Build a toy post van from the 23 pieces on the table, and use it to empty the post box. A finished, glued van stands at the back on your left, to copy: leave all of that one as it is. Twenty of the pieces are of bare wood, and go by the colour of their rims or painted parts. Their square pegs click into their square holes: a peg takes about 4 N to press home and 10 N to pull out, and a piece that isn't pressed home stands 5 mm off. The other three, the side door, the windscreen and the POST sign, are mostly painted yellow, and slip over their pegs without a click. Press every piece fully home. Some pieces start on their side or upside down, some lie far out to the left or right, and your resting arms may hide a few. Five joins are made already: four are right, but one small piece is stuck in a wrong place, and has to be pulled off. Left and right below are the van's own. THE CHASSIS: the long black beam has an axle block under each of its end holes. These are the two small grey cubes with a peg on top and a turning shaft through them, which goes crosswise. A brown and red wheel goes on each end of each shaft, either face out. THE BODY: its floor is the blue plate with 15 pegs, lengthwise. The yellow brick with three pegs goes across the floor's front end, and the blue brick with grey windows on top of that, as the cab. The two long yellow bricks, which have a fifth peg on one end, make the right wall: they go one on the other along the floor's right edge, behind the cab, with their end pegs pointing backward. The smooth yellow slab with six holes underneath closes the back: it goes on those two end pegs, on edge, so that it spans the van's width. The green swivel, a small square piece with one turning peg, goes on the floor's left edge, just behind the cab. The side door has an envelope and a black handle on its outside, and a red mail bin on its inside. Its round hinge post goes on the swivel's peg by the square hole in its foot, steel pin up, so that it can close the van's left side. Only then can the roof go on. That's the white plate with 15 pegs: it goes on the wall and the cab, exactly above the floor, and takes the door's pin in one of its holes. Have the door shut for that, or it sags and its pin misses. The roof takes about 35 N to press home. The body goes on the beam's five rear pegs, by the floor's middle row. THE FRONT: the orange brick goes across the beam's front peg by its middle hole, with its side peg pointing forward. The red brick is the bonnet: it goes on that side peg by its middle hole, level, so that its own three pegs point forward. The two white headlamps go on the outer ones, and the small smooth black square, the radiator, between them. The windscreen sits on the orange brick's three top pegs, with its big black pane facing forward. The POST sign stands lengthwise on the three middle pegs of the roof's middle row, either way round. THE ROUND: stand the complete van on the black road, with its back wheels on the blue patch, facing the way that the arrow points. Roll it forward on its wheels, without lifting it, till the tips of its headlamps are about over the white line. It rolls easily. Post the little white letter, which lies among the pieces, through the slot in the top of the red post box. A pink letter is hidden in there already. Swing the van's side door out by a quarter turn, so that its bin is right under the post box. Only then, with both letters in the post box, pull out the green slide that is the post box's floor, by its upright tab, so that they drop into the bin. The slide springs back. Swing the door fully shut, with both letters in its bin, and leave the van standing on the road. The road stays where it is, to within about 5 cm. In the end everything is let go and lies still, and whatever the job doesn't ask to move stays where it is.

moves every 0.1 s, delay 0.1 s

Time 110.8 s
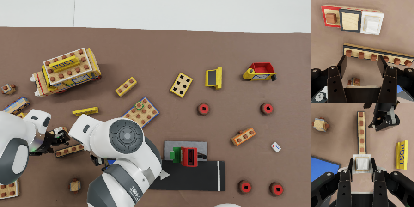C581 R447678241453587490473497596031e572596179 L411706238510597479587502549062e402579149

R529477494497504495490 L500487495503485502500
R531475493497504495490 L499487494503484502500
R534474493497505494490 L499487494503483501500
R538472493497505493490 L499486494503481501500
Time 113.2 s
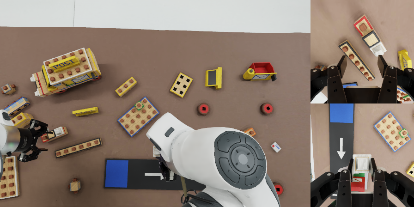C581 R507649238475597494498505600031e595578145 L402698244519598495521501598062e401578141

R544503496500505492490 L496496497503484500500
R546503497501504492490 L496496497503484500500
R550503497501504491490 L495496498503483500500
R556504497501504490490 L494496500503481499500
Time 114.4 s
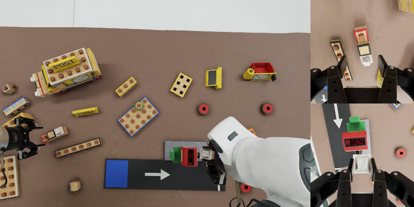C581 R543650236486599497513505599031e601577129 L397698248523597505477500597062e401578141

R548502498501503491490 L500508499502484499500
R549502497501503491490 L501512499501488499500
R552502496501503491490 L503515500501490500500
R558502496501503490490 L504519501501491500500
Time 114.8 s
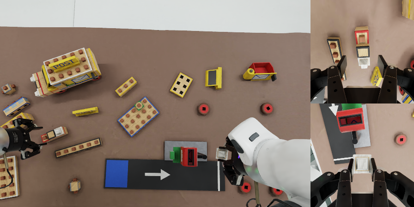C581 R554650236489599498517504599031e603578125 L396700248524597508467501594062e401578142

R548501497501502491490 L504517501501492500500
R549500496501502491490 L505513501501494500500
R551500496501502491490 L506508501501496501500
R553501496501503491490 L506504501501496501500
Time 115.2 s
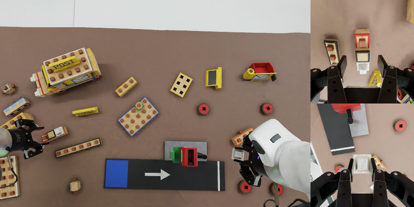C581 R565650236492600499519503598031e604579121 L396704248525597509463501593062e401578144

R548501496501502491490 L506502501501497501500
R543500496501502492490 L506502501501497501500
R538500496500501493490 L506502501501497501500
R535500496500501493490 L505502500501497501500
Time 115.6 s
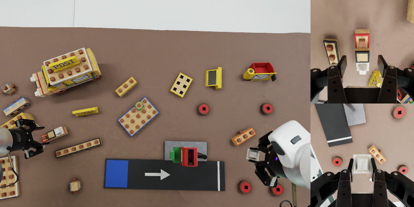C581 R575650236494600500521501598031e604579118 L396704249524597509463501593062e401578144

R532500497500500493490 L504502499
R529500497500500493490 L501501498
R526500497500500493490
R525499497500500493490 L499498499
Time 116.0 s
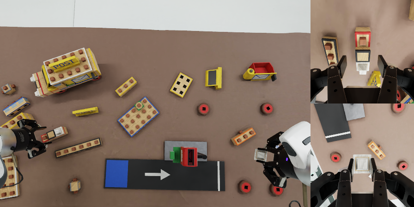C581 R581650235494600500521501598031e605580117 L398705249523597510461500592062e401578144

R525499497499500493490 L499498499
R525499497499500493490 L499498500
R524499497499501493490 L499498499
R521499497500501493490 L499498499
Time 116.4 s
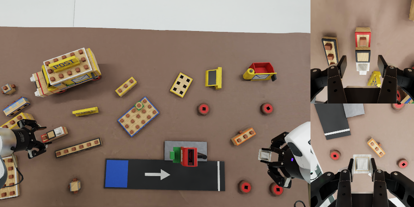C581 R584650235494600500521501598031e605580116 L398705249523597510460500592062e401578144

R518499497500500493490 L499498499
R516499497500500493490 L499498499
R515499497500500493490 L500498499
R515499497500500493490 L500498499
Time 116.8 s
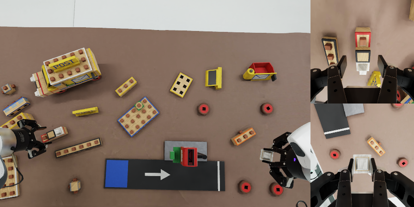C581 R585650235494600500522501598031e605580116 L398705249523597510460500592062e401578144

R515499497500500493490 L500498499
R512499497499500495490 L500498499
R507500498499501496490
R503500499
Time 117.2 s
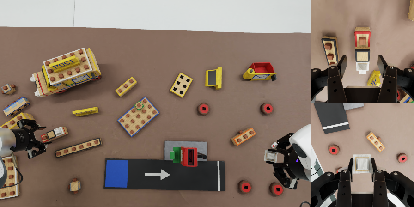C581 R588650235498600500521500598031e605580115 L398705249523597510460500592062e401578144

hold
hold
hold
hold
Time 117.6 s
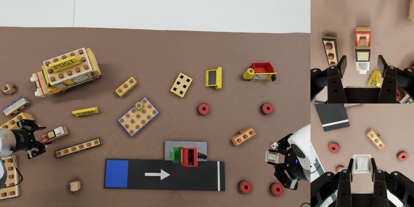C581 R588650234500600500521500598031e604580115 L398705249523597510460500592062e401578143

hold
L501507501
L503512501
L503515502
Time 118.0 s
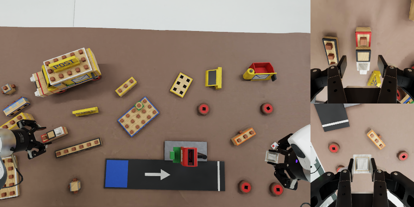C581 R588650234501600500522500598031e604580115 L398705248524597510460500592062e401578143

L504517504
L504518507
L505519508
L505519509
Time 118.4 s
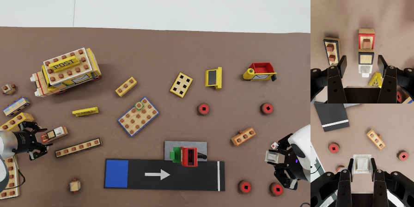C581 R588650234501600500522500598031e604580115 L398707247524597511459500591062e401578144

L505520509
L505520510
L504519510
L503517509
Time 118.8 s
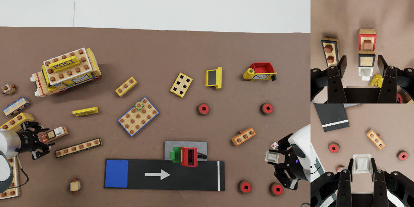C581 R588650234501600500522500598031e604580115 L399709248524597511458500591062e401578146

L503514509500503501500
L503512509501503500500
L503510509501503500500
L502510508501503501500
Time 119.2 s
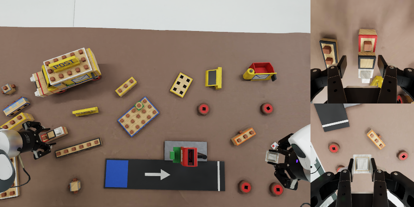C581 R588650234501600500522500598031e604580115 L399711248524596511458500591062e401579147

L502511508500503501500
L502510507500503501500
L501507506
L500503506
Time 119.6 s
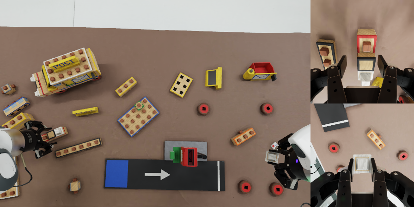C581 R588650234501600500522500598031e604580115 L400713249523597510460500592062e401579149

L500500505
L500498503
L500498500
L500498499
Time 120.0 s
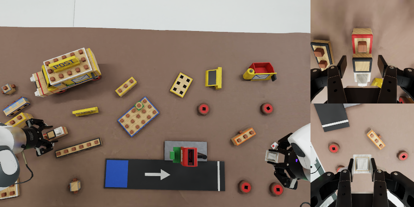C581 R588650235501600500522500598031e604580116 L400714250523597510461499592062e400579151

L500498498
L500498498
L500498498
L500498498
L500498498
L500498498
L500498498
L500498498
L500498498
L500498498
L500498498
L500498498
L500498498500500499460
L500498498500500500460
L499499498500500500460
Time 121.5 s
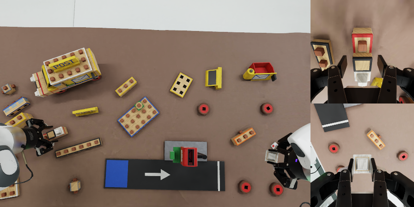C581 R588650235501600500522500598031e604580116 L400713250523597510460500592045e400579151

L499500499500500500460
L499501498500500500468
L499501498500500500468
L499501499500500500468
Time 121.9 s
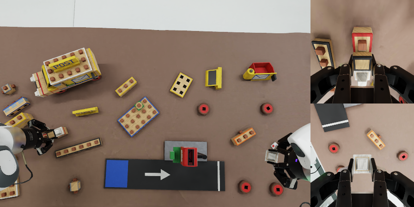C581 R588650235500600500522500598031e604580116 L400713250524597510460500592032e401579150

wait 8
L499492500
L499482500
L513473502
L526466504
L539469507
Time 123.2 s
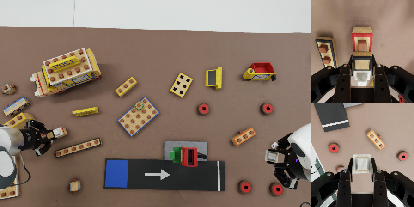C581 R588650235500600500522500598031e604580116 L401710249525596510461500592032e401579148

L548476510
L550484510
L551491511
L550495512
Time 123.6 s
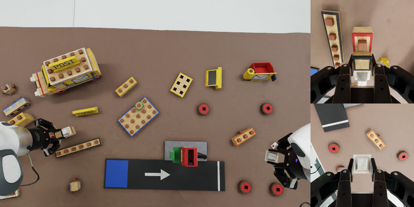C581 R588650235500600500522500598031e604580116 L415703251526596511462500592024e404578143

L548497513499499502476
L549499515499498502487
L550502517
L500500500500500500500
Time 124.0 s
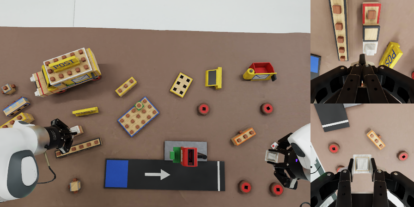C581 R588650235500600500522500598031e604580116 L427701251526596510462500592000e405578142

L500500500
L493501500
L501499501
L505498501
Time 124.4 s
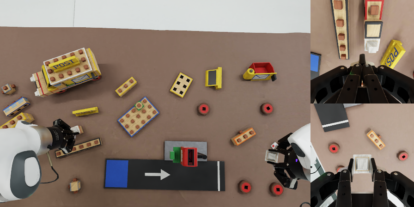C581 R588650235500600500522500598031e604580116 L427701251526596510462500592000e405578142

L505497501
L500493501500500500540
L495489501500500500540
L483489500500500501540
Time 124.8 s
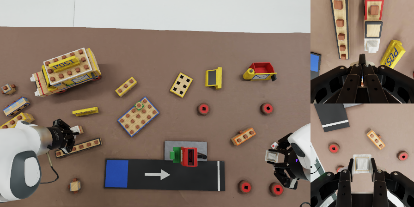C581 R588650235500600500522500598031e604580116 L427701251526596510462500592007e405578142

L474490500500500501540
L475493499500501502536
L476499499499501502524
L479504498499501503512
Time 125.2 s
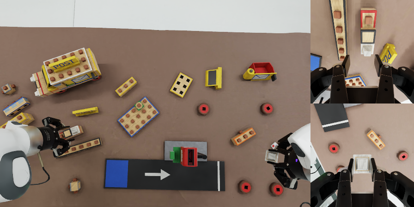C581 R588650235500600500522500598031e604580116 L422699251526596511461500592056e404578140

L480506499499501503500
L482507499499501503500
L486506500499501503500
L491507501499501503500
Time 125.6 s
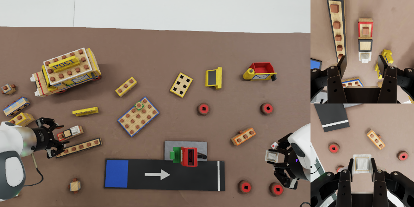C581 R588650235500600500522500598031e604580116 L416700250526596511461500592062e404578140

L495509503500501503500
L496511504500501503500
L497513505
L498515506
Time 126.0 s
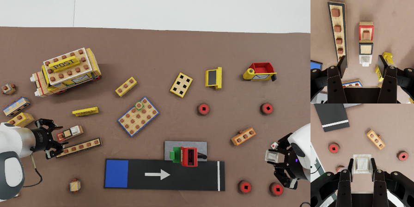C581 R588650235500600500522500598031e604580116 L416701249526596510461500592062e404578140

L498513507
L499512508
L500510509
L500509509
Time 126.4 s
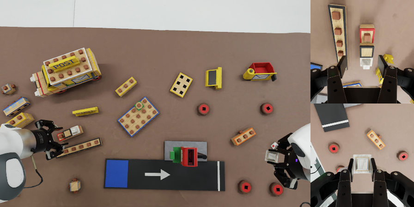C581 R588650235500600500522500598031e604580116 L415702248525596511461500592062e404578140

L500509509
L500509509
L501508508
L502506507
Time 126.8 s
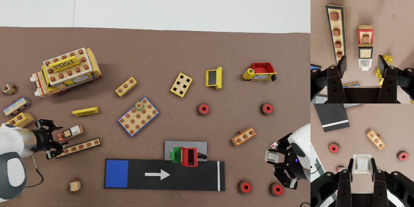C581 R588650235500600500522500598031e604580116 L415703249524596511461499592062e404578141

L502502506
L502499505
L501498503
L500498500
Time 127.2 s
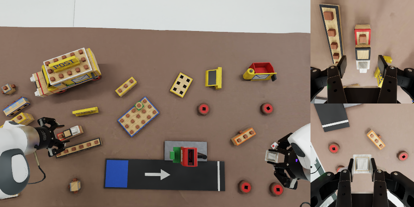C581 R588650235500600500522500598031e604580116 L415705251524597510463499593062e403578144

L500498498
L500499498
L500499498
L500499498
L500499498
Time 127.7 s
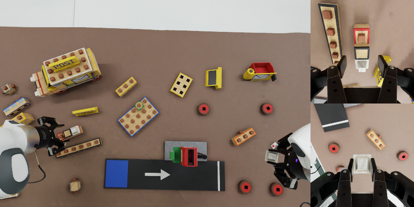C581 R588650235500600500522500598031e604580116 L415705251523597511462499593062e403578145

L500499498
L500499498
L500499498
L500499498
L500499498
L500499498
L500499498
L500499498
L500499498
L499505497
L498509496499501499500
L498511496
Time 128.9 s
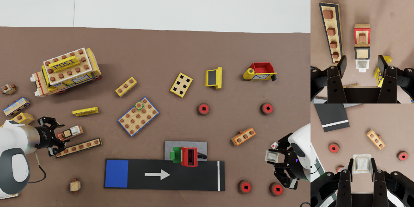C581 R588650235500600500522500598031e604580116 L415705251523597510462500592062e403578145

L499513499
L500513502
L501514504
L501514506
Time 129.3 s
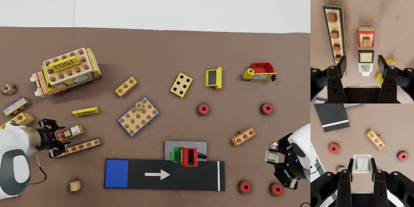C581 R588650235500600500522500598031e604580116 L415707249523597509462501592062e403578145

L502516507
L503517508
L503516508
L504514508
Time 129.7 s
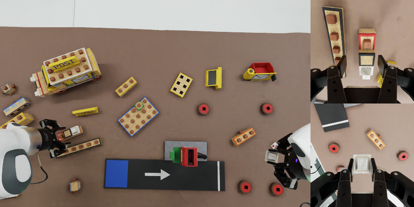C581 R588650235500600500522500598031e604580116 L415709249523597508462501592062e403578146

L503511508
L503509508
L503508508503501499500
L503507508503501499500
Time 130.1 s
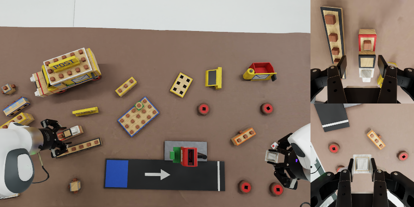C581 R588650235500600500522500598031e604580116 L415710249523597508462501592062e403579148

L503507506
L502506504
L500503502
hold
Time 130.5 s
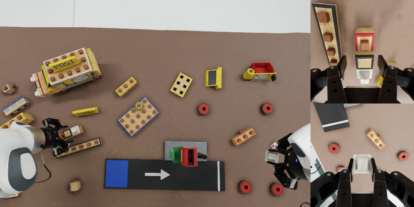C581 R588650235500600500522500598031e604580116 L416712250524597510463500593062e403579150

L500498502
L500497501
L500497501
L500497501
L500498500
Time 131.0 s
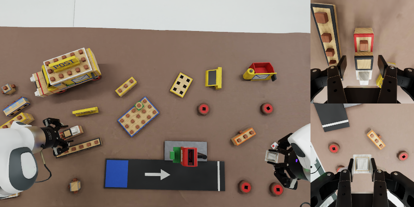C581 R588650235500600500522500598031e604580116 L416712251524597510463499593062e403579150

hold
hold
hold
L500499499499500500460
L500499499499500500460
